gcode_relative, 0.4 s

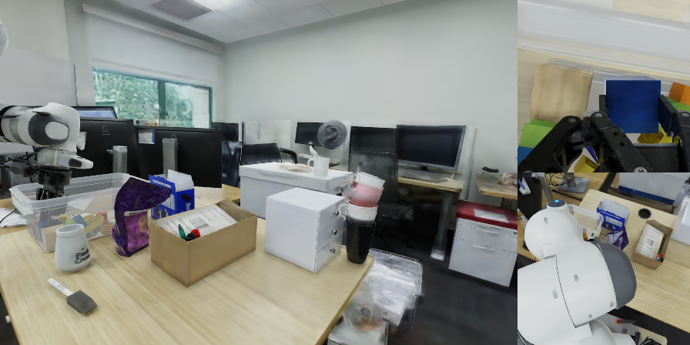R 363 309 54, -21 -2 -98, -10 100 0, 51. Camera 138 -597 360, 81 56 -19, 57 -82 3

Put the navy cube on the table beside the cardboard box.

G91 G1 X0.9 Y0.6 Z29.3 A0.0 B0.0 C0.0 S10.4
